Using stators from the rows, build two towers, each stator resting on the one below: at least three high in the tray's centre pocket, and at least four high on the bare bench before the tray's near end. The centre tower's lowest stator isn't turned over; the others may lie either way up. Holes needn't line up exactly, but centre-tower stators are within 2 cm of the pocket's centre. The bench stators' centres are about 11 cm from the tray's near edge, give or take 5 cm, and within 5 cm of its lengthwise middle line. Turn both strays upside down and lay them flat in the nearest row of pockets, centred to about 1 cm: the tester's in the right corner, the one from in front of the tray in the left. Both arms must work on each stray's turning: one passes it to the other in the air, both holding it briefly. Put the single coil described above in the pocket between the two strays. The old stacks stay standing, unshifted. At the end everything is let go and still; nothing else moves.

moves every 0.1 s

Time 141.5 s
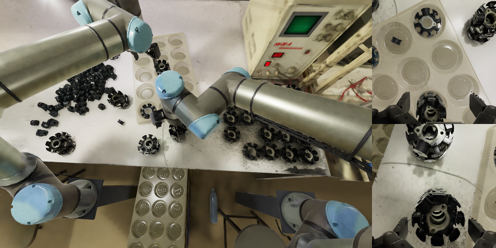C569 R489660307500600500469500595087 L454640381500600500405500531087

R523454486
R536461478
R546467471
R545469472
R534477479
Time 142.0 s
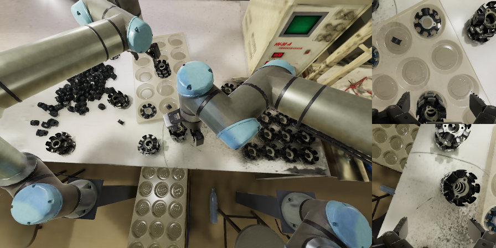C569 R506643296500600500469500595087 L454640381500600500405500531087

R523485486
R510494494
R505497497
hold
hold
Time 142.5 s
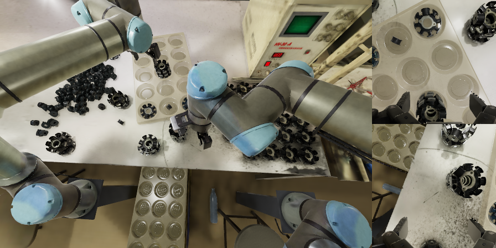C569 R509640294500600500469500595087 L454640381500600500405500531087

hold
hold
hold
hold
hold
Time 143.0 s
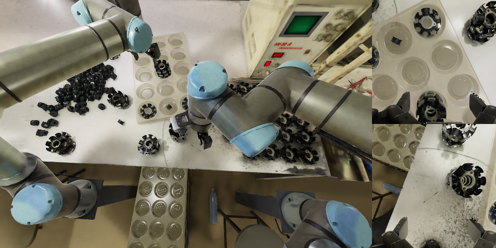C569 R510640294500600500469500595087 L454640381500600500405500531087

hold
hold
hold
hold
hold
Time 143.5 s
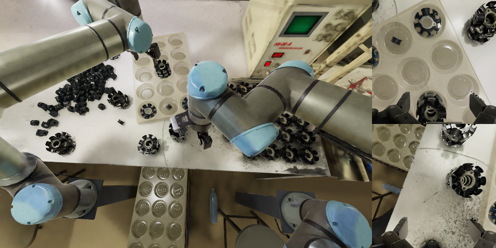C569 R510640294500600500469500595087 L454640381500600500405500531087

done
